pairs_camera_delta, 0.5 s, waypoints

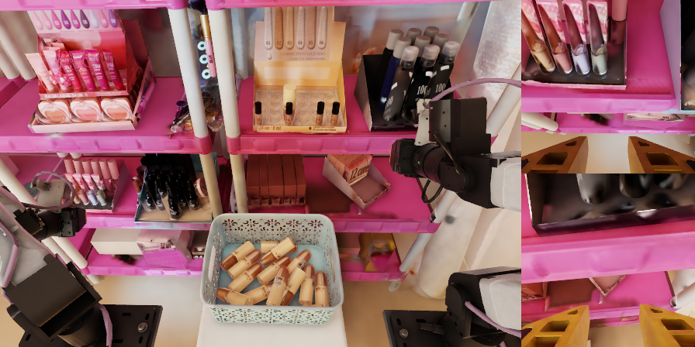R 299 -39 626, 11 -18 98, 99 5 -10, 33. L -475 106 804, 4 -9 100, 100 0 -4, 26. Camera 740, -3 -70 -71

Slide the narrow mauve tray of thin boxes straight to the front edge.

R: position x=-10 y=+39 z=+45 rotation rx=-4.8 ry=-12.3 rz=-11.7 grip=+1 | L: position x=+0 y=+0 z=+0 rotation rx=-0.1 ry=+0.0 rz=-0.1 grip=-1
